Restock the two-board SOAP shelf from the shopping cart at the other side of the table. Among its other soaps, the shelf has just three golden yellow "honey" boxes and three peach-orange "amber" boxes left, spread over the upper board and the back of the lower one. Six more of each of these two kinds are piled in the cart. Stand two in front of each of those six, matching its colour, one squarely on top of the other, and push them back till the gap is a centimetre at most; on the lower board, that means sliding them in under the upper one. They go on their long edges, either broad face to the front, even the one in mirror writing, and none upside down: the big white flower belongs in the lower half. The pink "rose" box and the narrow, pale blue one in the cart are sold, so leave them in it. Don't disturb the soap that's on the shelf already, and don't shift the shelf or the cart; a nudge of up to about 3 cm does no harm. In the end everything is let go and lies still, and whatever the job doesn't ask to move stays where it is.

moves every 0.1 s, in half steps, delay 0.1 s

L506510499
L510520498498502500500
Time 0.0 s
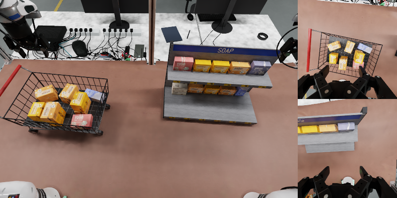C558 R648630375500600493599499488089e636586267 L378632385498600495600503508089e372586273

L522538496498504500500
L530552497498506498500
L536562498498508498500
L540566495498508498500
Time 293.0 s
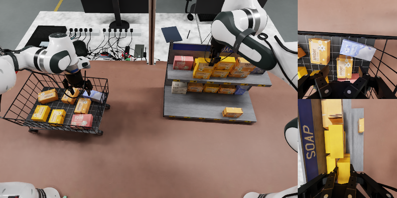C558 R580659406501600501492501400034e615598290 L405701382500598482600499493089e375591286

R499496494 L499496494
R499496494 L497496496
R499496494 L498496498
R497496494 L497498496
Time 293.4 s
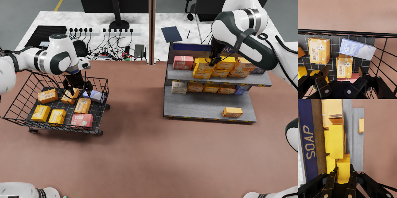C558 R580659406501600501493501400034e616598290 L405701381499598482600499492089e375590286

R497498496 L497498496
R496498499 L497498496
R496498499 L498496498
R496496499 L498496498
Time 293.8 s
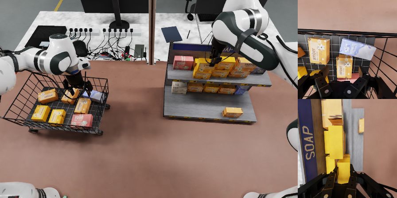C558 R580659405501600501493501400034e616598290 L405701381499598482600499492089e375590286

R496496499 L498496498
R496496499
R494496499
R494496499
R494496499
R494496499
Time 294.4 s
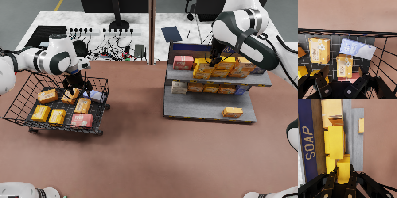C558 R580659405501600501493501400034e616598290 L405701381499598482600499492089e375590285

R494496499
R494496499
R496496499
R496498499
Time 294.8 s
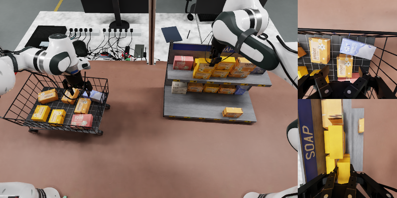C558 R580659405500600501493501400034e616598290 L404701381499598483600500492089e375590285

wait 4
R496496503 L502512498
R495494507500502500490 L500522498
R495496507 L499538496500502500500
R496500509 L497552494
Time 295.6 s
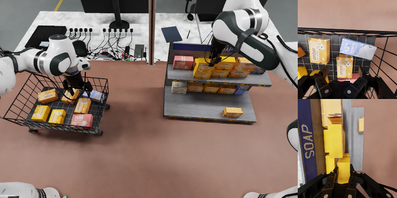C558 R579659405500600500493500400034e616598290 L404702381499599483600500492089e375590285

R495502507 L499558494
R495504507 L501560496
R497504509 L502558498
R497504509 L504556501
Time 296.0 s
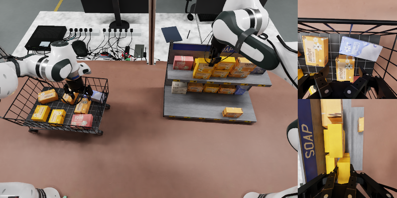C558 R579659405499600500493500400034e616598290 L404709379498599484600500491089e375590285

R497504509502502500534 L505554503
R497504509502502500534 L505552503
R497504509502502500534 L505544505
R497504507500502498525 L505538505
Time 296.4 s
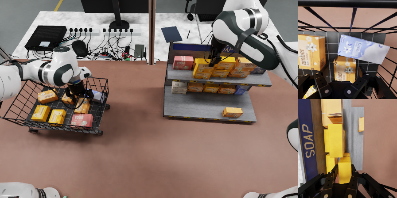C558 R579659405499600501493501400049e616598290 L403715377498599484600500490089e375591287

R499482504500502498513 L505528507
R499458504 L506520509
R498440502 L506516509
R500430500500498498500 L506514511
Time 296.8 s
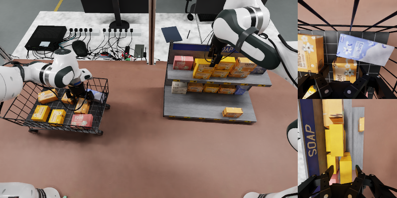C558 R579656405499600501493501400068e616598290 L403717377499599484600500490089e375591288

R498444498499490496500 L506514509498498500460
R497462494501480496500 L506514509498498500460
R494480489501468494467 L506514509498498500460
R494490481502458489467 L506514509498498500460
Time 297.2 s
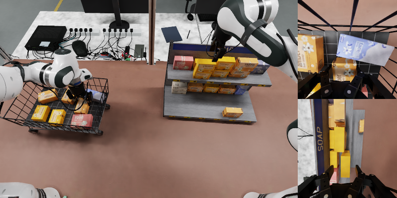C558 R578647404498600503500503400067e616598289 L403717377498599484599500490063e375591288

R497492474502452487468 L506518509498498500460
R502492467503448485485 L506516509498498500460
R506494464505448485500 L506494509498498500460
R507496462507446484500 L506470509
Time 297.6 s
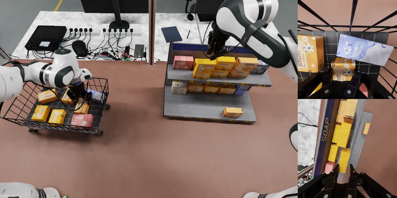C558 R575645402499600504524504403034e616596287 L403717377498599484599500490058e375591287

R507496462509446484500 L511442506498504498490
R508496464509446484500 L515414503499508496490
R508498464509446484500 L526402495501520494490
R506500466509448484500 L534398488503530491490
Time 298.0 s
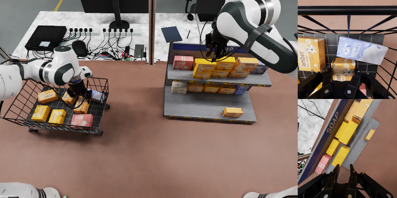C558 R573643397500600507550506414034e618593282 L404713379498599485599500487058e375591286

R509510472511448482500 L547406477504538487490
R510518476511448482500 L558414471503544483490
R511534482513448479500 L561422469503546481490
R514544485512448477500 L559428465503548481490
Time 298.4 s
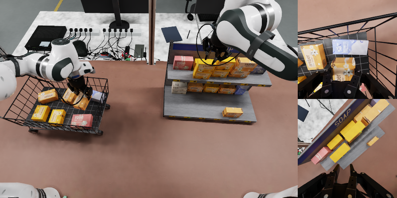C558 R572643393502599511572507431034e620590277 L409701379499599489594498467058e376588280

R515560491514448475500 L558432463505548481490
R515568495516448475500 L556434461505550481490
R518576499515450473500 L556434459505550481490
R518578499515450473500 L556432459505550481490
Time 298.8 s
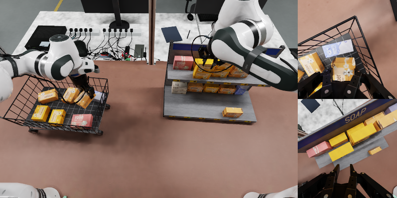C558 R571652393506598518588503452034e621589272 L417694378504600493582493443058e377587275

R518578499517450472500 L556432459505548481490
R516578501518450474500 L556432459505548483490
R516576499518456474500 L550438461505544483490
R516572497516460477500 L546444463503538485490
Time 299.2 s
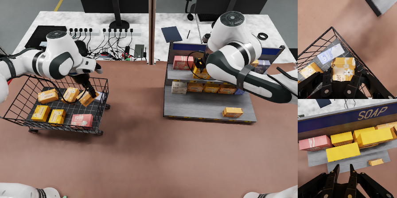C558 R571664394510596527597497475034e622588270 L424686375509599496564491424058e378585270

R515550495511472482500 L532458466500526488490
R513542496512480486500 L527466469498520490490
R514532498512486488500 L523470471498516490490
R512530498512488488500 L524472473498512490490
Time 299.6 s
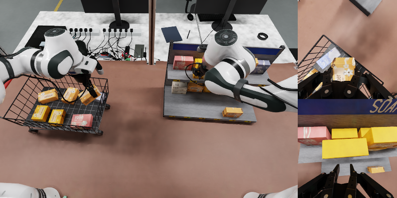C558 R572674394512593533599492488034e623587269 L428682374512599497552491415058e378585267

R509522496508490490500 L520474474496508491490
R508520499508494490500 L518476474497506492490
R508516499509496492500 L514476477497504492490
R508514501509498492500 L514478477495502493490
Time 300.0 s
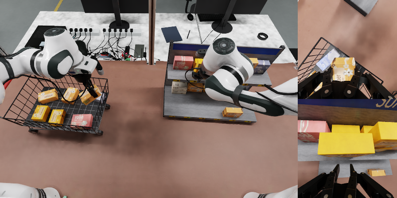C558 R573678393513592536599490492034e623587269 L429681373513599497548491413058e378585266

R506514501509500492500 L514478477495502493490
R506510501509500492500 L514478477495500493490
R506512501509500492500 L514478477497500492490
R504514501509500494500 L514478477497500492490
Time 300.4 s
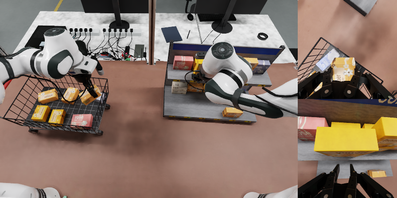C558 R573681393514592538599489492034e623587269 L429681373513599497548491413058e378585266

R505510503507500495500 L512478477497500492490
R505504503507500495500 L512478477497500492490
R505500505507500495500 L512478477495500493490
R505498505507500495500 L512480477495502493490
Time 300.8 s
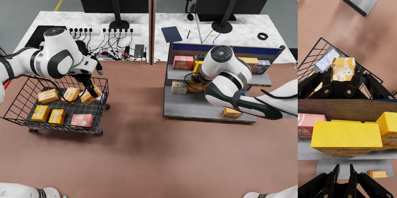C558 R573683393514591539599489492034e623587269 L429681373513599497548491413058e378585266

R505498505505500495500 L512480477495502495490
R507498503505500495500 L513480479497500492490
R505496505505500493500 L513480479497500492490
R507496505505500493500 L513480479497500492490
R507496505505500495500 L513480479497500494490
R505496505505500495500 L513480479497500494490
R505496505505500493500 L513480479497500494490
R507496505505500493500 L513480479497500494490
R507496505505500495500 L513480479497500494490
R507496505505500495500 L509480480497500494490
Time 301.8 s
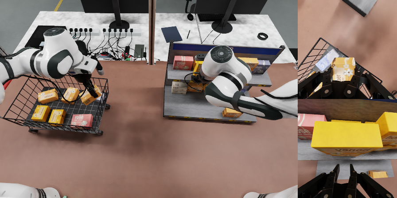C558 R573683393514591539599489492034e623587269 L430680373514599496548490413058e378585266

R507496505505500493500 L504486487
R505496505505500493500 L499492492
R505496505505500495500 L495500497
R507496505505500495500 L496504499
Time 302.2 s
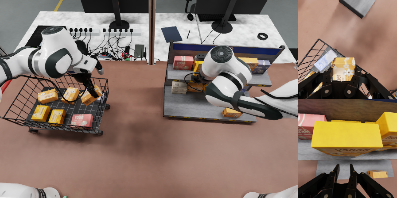C558 R573683393514591539599489492034e623587269 L431678371515599496548489413058e378584264

R507496505505500493500 L496504499
R507496505505500493500 L496504499
R505496505505500495500 L496504499
R507496505505500495500 L496504499
R507496505505500493500 L496502499
R505496505505500493500 L496502499
R505496505505500495500 L496502501
R507496505505500495500 L496502501
R505496505505500495500
R507498515505500493500 L506496497500510498490
R507498527505500493500 L515492495503518495490
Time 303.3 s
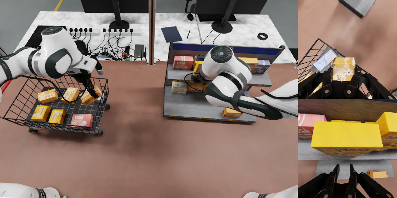C558 R573683393514591539599489492034e623587269 L431678370515599495547489412058e378584264

R509500541505500495500 L531484492505530493490
R510500553505500495500 L543478490508538490490
R509504561505500493500 L553474488510544490490
R508508566505498493500 L561472487512548490490
